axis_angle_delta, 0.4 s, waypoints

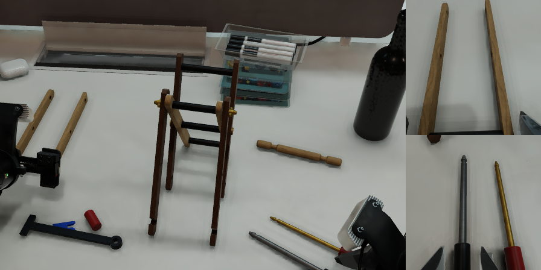R 339 -207 34, 40 69 -60, 86 -51 -1, 30. L 509 294 35, 84 -2 -54, -2 -100 0, 87. Camera -28 -56 625, 72 7 -69, 10 -100 0

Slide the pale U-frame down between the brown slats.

right position: -0.1 0.0 -2.2; rotation: -0.44 -0.58 0.69 0.7; gripper: 3.0
left position: 0.1 0.0 -2.0; rotation: -0.42 -0.77 -0.49 0.7; gripper: 8.8
